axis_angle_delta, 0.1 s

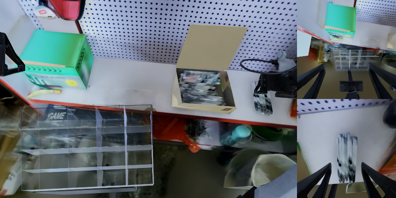R 368 -454 53, 24 -4 -97, -23 -97 -2, 72. L 279 275 312, 45 0 -89, 1 -100 1, 98. Camera 56 -3 550, 51 -4 -86, -5 -100 2

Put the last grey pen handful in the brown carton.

right position: 0.0 0.0 -3.2; rotation: -0.24 -0.13 -0.96 1.9
left position: 0.0 0.0 0.0
